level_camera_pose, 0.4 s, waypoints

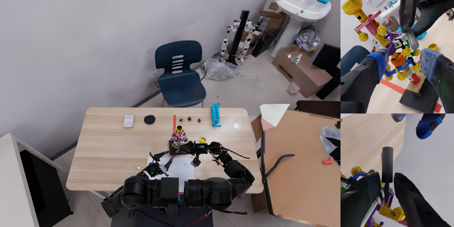R 38 1055 423, -92 36 15, -37 -93 -4, 10. L -16 1049 386, 76 -9 65, 57 58 -58, 35. Camera 1249, -1 85 53, 100 2 0
R510764356408536515463407496010 L496762346576491565557558442035

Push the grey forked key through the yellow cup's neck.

R508762357408530527470405503000 L496762346576492565557558442034
